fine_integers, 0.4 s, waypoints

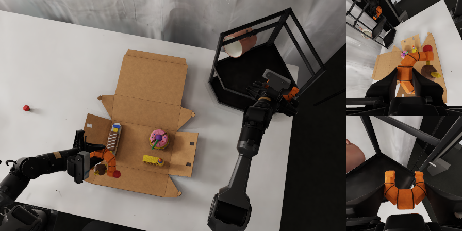R 552 -412 253, 64 -38 -67, -36 -92 17, 96. L 250 94 230, 44 -65 -62, -85 -7 -53, 35. Camera 122 -165 1272, 27 6 -96, 21 -98 0
55213,-41237,25262,25948,-3927,10799,9553,25010,9421,22971,17848,-20709,13212,3533

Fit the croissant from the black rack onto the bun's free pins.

50845,-43231,26841,23674,-2908,12199,5520,25004,9427,22951,17851,-20708,13205,0
